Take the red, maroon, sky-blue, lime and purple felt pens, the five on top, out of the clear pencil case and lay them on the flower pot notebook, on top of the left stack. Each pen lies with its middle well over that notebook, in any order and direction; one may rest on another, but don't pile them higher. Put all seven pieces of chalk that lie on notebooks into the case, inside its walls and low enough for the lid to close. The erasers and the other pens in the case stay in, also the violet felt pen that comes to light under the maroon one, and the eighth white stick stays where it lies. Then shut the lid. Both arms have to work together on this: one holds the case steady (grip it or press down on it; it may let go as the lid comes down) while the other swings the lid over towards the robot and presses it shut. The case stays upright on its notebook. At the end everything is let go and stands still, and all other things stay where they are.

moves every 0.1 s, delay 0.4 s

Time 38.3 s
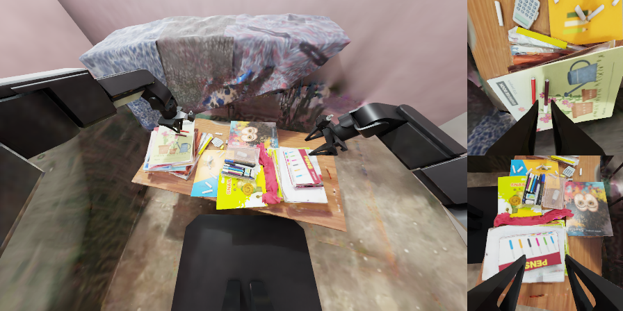C559 R562602317442581504507500600063e625563253 L436613348500600502484502401020e399529295

L573507451498508497500
L576508452497509497500
L573509453497509497500
L569509454498508497500
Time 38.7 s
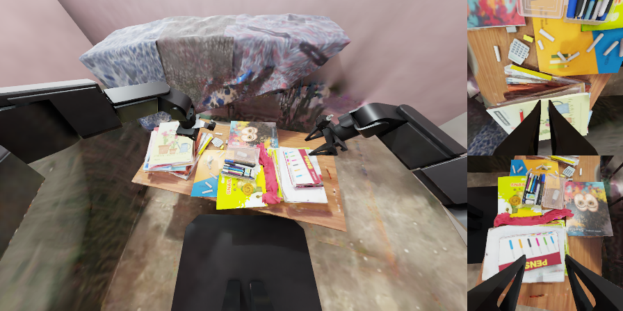C559 R562602317442581504507500600063e625563253 L455613334497600503486502401012e401533296

L558511458498507498500
L550511463498507498500
L530515475498504498500
L516518484499503498500e515505504
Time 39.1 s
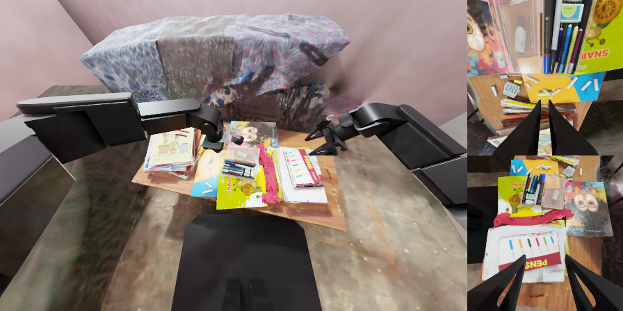C559 R562602317442581504507500600063e625563253 L482617321498600502480502402012e412541300

L503517491e508500503
L499512495
L501507502
L501507502
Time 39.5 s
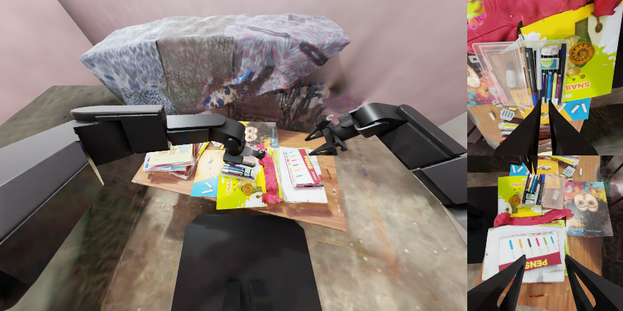C559 R562602317442581504507500600063e625563253 L495622311501600500476500403012e422547303

L501504500
L501502497
L501501496
L501501496
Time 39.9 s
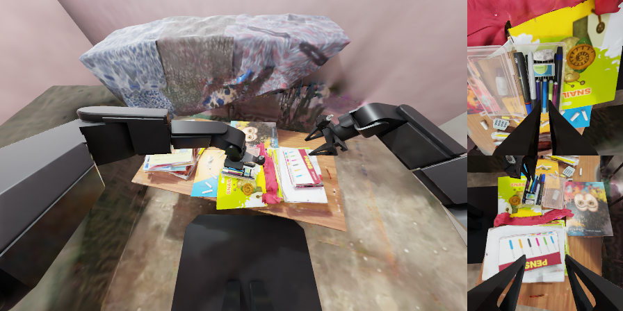C559 R562602317442581504507500600063e625563253 L495627310501600500475500403012e423548303

L501501496
L501501496
L501501496
L501500497
L501500498
hold
L501504497500502500500
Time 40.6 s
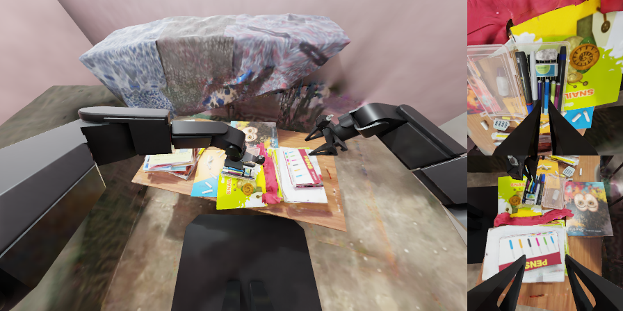C559 R562602317442581504507500600063e625563253 L495628310501600500475500403012e424548303

L500508495
L501509496
L501507498
L501504503
L500503504
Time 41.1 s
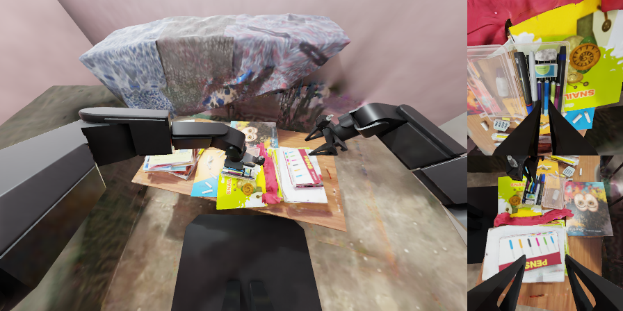C559 R562602317442581504507500600063e625563253 L495629310501600500473501404012e424549303

L499503503
L499502502
L498502502
L498501502
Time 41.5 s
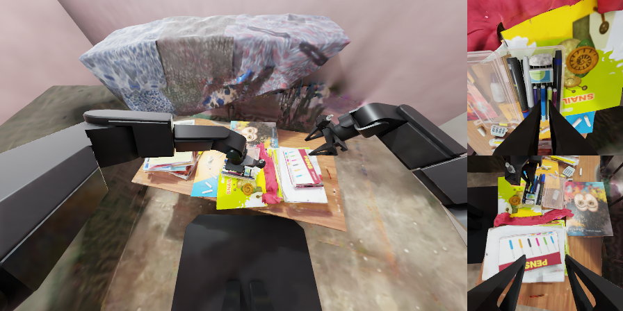C559 R562602317442581504507500600063e625563253 L496631309501600500472500404012e425550303

L499501502
L499501502
hold
hold
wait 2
